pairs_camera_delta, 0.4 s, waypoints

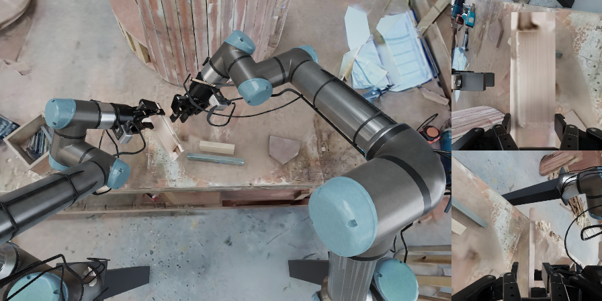R -151 -103 870, -63 57 53, -61 6 -79, 37. L -231 -106 917, 59 -5 81, -64 59 50, 63. Camera 985, 2 -36 -93

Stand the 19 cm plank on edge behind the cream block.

R: position x=-31 y=+27 z=+24 rotation rx=-0.4 ry=-0.1 rz=+0.1 grip=-1 | L: position x=+7 y=-3 z=-2 rotation rx=+1.5 ry=+0.9 rz=+0.8 grip=-41
